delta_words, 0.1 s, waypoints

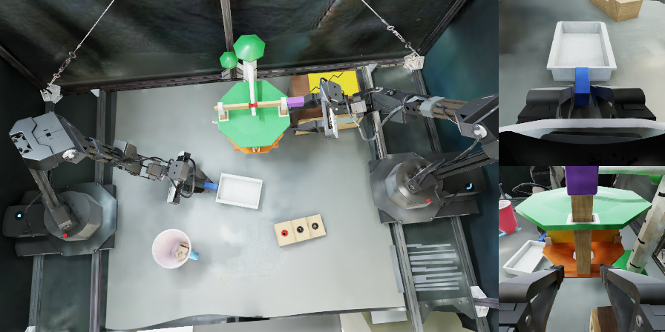R 107 869 391, -93 37 -6, -6 2 100, 41. L -136 1003 236, 87 46 -17, -19 -2 -98, 16. Camera 1019, -1 96 28, 100 1 0

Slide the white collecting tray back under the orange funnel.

R left 4 up 10 away 2 tipaway 1 tipleft 2 open 1 L up 9 tipaway 0 close 16
